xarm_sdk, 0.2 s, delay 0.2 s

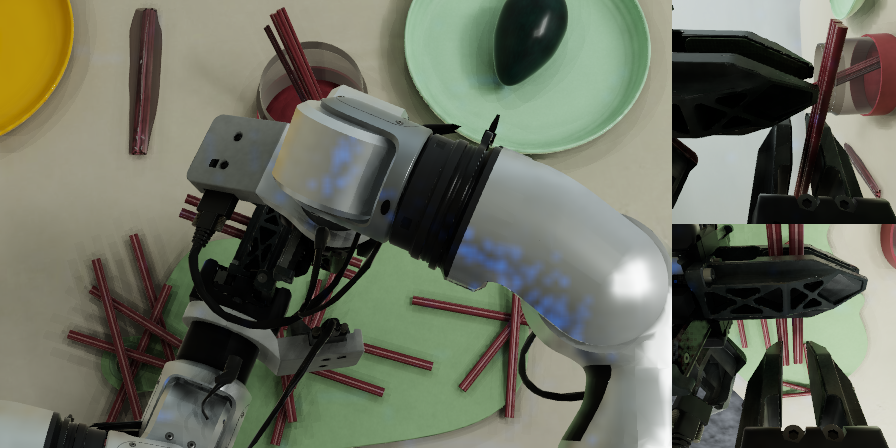R 286 -5 108, 1 7 -100, 92 -38 -1, 15. L 323 28 102, 94 -35 -1, 3 12 -99, 11. Camera 26 -20 833, 36 2 -93, 0 -100 -2
right.set_servo_cartesian([285.8, -5.2, 108.4, -179.2, -4.0, 67.5])
right.set_gripper_position(156)
left.set_servo_cartesian([323.2, 28.0, 102.2, -90.8, 7.2, -110.8])
left.set_gripper_position(111)

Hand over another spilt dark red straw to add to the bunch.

right.set_servo_cartesian([281.7, -19.6, 126.3, -179.5, -4.0, 68.1])
right.set_gripper_position(140)
left.set_servo_cartesian([323.3, 27.9, 102.1, -90.8, 7.2, -110.8])
left.set_gripper_position(0)
